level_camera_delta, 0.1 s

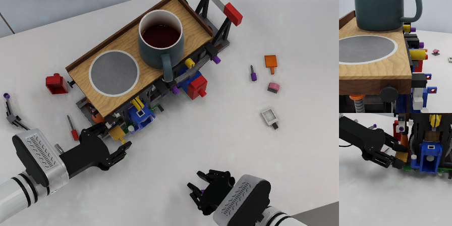R 56 868 127, -56 68 47, 64 0 77, 24. L -104 860 216, 69 46 56, 63 1 -78, 44. Camera 922, 0 96 30, 100 0 0

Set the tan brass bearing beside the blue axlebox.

R500500501500500500501 L514506508499501499489
